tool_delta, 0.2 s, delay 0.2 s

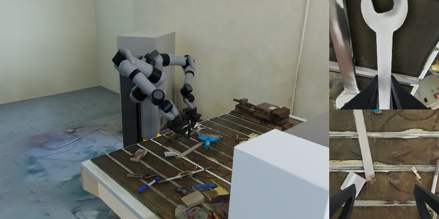R 95 667 1452, 38 87 32, 63 1 -78, 74. L 179 808 1878, 0 100 0, -80 0 60, 15. Base. Camera 822, 0 34 94, 100 0 0

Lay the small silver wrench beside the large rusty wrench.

R500500500500500500501 L501499501500500500485 B500500500
